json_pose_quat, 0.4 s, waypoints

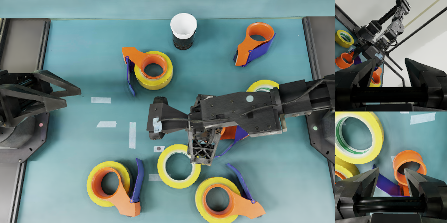R -33 -65 99, -1 0 -100, 99 -11 -1, 44. L -7 183 325, 0 -100 1, -63 1 77, 51. Camera -135 -4 679, 28 4 -96, 1 -100 -4
{"right": {"position": [-0.033, -0.065, 0.099], "rotation": [0.000, -0.745, -0.668, 0.004], "gripper": 0.044}, "left": {"position": [-0.007, 0.183, 0.325], "rotation": [0.671, 0.661, -0.237, 0.239], "gripper": 0.051}}

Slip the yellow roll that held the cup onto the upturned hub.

{"right": {"position": [-0.050, -0.027, 0.099], "rotation": [0.005, -0.757, -0.654, 0.000]}, "left": {"position": [-0.007, 0.178, 0.319], "rotation": [0.664, 0.666, -0.243, 0.237], "gripper": 0.050}}
